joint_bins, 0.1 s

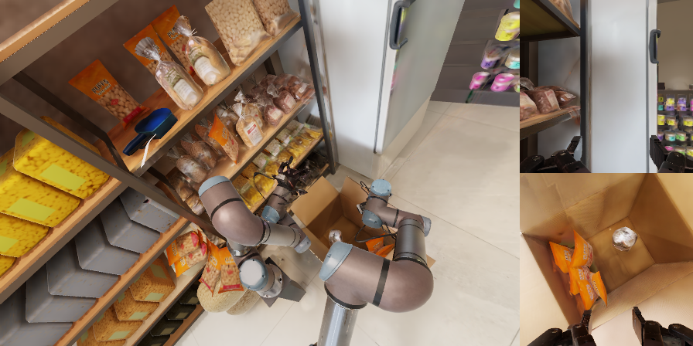R joints 108 -44 88 -131 -89 52, 603 77 603, -4 0 -100, 55 83 -3, 50. L joints 78 -74 146 -253 -64 181, 518 410 983, 97 26 0, 26 -97 0, 80. Camera 165 -101 1802, 18 60 -78, 67 -65 -35

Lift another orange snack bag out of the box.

127 136 137 113 131 127 145 128 128 128 128 128 128 232
